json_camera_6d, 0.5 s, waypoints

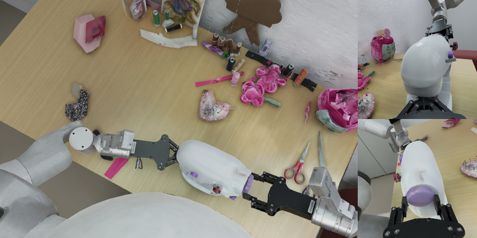R 175 160 739, -87 -27 42, 46 -75 48, 47. L 13 93 807, 99 13 -1, -13 95 -27, 0. Camera 905, 0 -27 -96
{"right": {"position": [0.175, 0.160, 0.739], "rotation": [-0.185, -0.604, -0.775, 0.458, -0.751, 0.476], "gripper": 0.047}, "left": {"position": [0.013, 0.093, 0.807], "rotation": [0.025, -0.267, -0.963, -0.131, 0.955, -0.268], "gripper": 0.000}}

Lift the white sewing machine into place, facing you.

{"right": {"position": [0.174, 0.166, 0.750], "rotation": [-0.188, -0.612, -0.768, 0.458, -0.746, 0.483], "gripper": 0.070}, "left": {"position": [0.014, 0.097, 0.817], "rotation": [0.023, -0.267, -0.963, -0.134, 0.954, -0.267], "gripper": 0.000}}
